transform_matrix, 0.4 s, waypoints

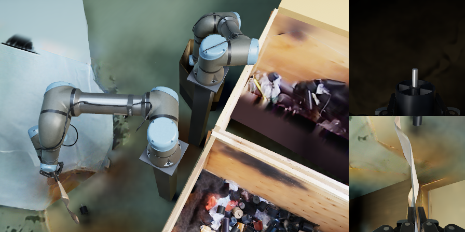R -528 -534 536, 47 -45 -76, 59 80 -11, 7. L -125 671 213, 2 -21 -98, -55 81 -19, 48. Camera 238 -588 2197, -20 38 -90, 89 46 0
right matrix: -0.655 0.592 0.469 -0.528 0.396 0.798 -0.453 -0.534 -0.643 -0.111 -0.758 0.536; gripper: 0.007
left matrix: -0.832 -0.554 0.021 -0.125 -0.546 0.811 -0.210 0.671 0.099 -0.187 -0.977 0.213; gripper: 0.048

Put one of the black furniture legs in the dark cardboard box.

right matrix: -0.655 0.592 0.470 -0.528 0.397 0.799 -0.453 -0.534 -0.643 -0.110 -0.758 0.536; gripper: 0.000
left matrix: -0.832 -0.554 0.020 -0.126 -0.546 0.811 -0.209 0.671 0.099 -0.185 -0.978 0.201; gripper: 0.032
